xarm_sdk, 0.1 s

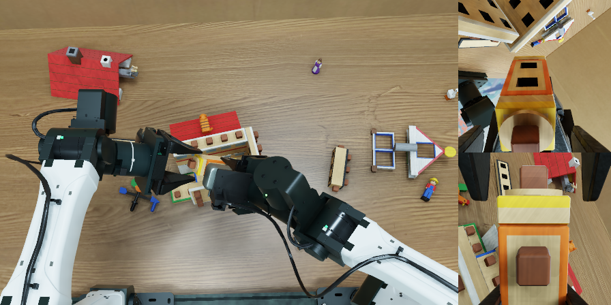R 251 36 213, 57 63 -53, 80 -27 54, 31. L 250 95 244, 6 -86 -51, 78 -28 56, 51. Camera 34 36 906, 34 -1 -94, -3 -100 0
right.set_servo_cartesian([251.1, 36.2, 212.7, 134.6, -40.9, 105.2])
right.set_gripper_position(290)
left.set_servo_cartesian([249.9, 95.2, 244.2, 132.0, 40.6, 34.2])
left.set_gripper_position(476)

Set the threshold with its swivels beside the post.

right.set_servo_cartesian([249.5, 37.4, 215.4, 134.2, -41.3, 106.0])
right.set_gripper_position(0)
left.set_servo_cartesian([247.1, 86.9, 242.6, 133.3, 40.9, 35.4])
left.set_gripper_position(484)
